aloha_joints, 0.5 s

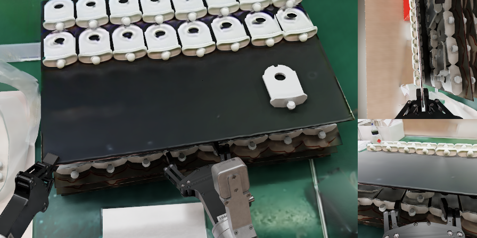R joints -13 13 -37 -97 7 1 -22, 430 -18 95, 94 28 -21, 28 -96 0, 70. L joints 24 15 -8 -104 71 -34 -4, 420 201 140, 86 -47 -17, -20 0 -98, 4. Camera 118 40 905, 42 -5 -91, -11 -99 0
[0.418, 0.258, -0.143, -1.821, 1.244, -0.591, -0.070, 0.06, -0.222, 0.219, -0.639, -1.693, 0.130, 0.009, -0.380, 0.99]

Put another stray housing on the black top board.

[0.418, 0.258, -0.143, -1.821, 1.244, -0.591, -0.070, 0.00, -0.085, 0.145, -0.624, -1.555, 0.155, 0.036, -0.347, 1.00]
